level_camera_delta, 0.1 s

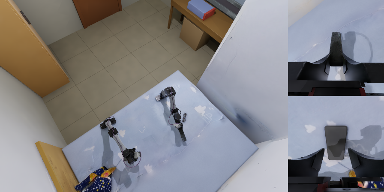R -145 1990 196, 37 93 6, 14 1 -99, 87. L 436 1928 483, 33 38 -87, -93 30 -23, 37. Camera 2039, 0 90 43, 100 0 0

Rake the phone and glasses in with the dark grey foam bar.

R500500500500500500501 L482529448474497528463
